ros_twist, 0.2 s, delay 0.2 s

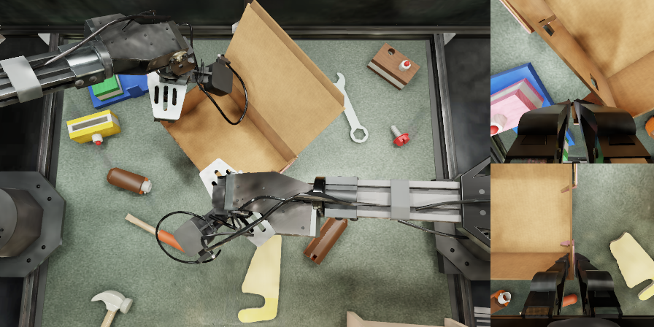R 39 11 71, 1 0 -100, -76 -64 -1, 5. L 251 174 68, 1 24 -97, -100 -1 -2, 2. Camera -1 2 712, 18 1 -98, 1 -100 0

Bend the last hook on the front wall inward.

right_twist: {linear: {x: 0.000, y: 0.000, z: 0.000}, angular: {x: 0.00, y: 0.00, z: 0.00}}
right_gripper: {position: 0.000}
left_twist: {linear: {x: -0.006, y: 0.001, z: 0.000}, angular: {x: 0.00, y: 0.00, z: 0.00}}
left_gripper: {position: 0.000}
